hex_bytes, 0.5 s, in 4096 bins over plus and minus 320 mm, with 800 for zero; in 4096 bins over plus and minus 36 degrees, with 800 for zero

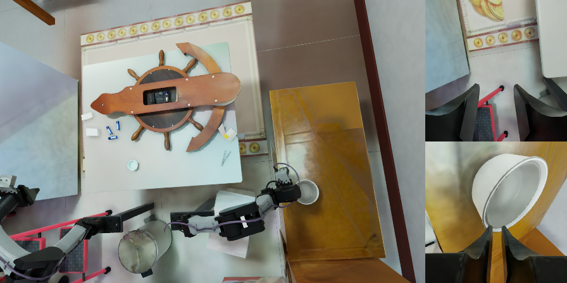R 208 1169 -144, 56 82 12, 80 -57 19, 12. L -940 845 -103, -10 76 64, 98 19 -7, 44. Camera 1059, -17 98 11, 99 17 0

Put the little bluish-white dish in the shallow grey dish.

80C8EA76F6F583782E0848008008008008008007EC
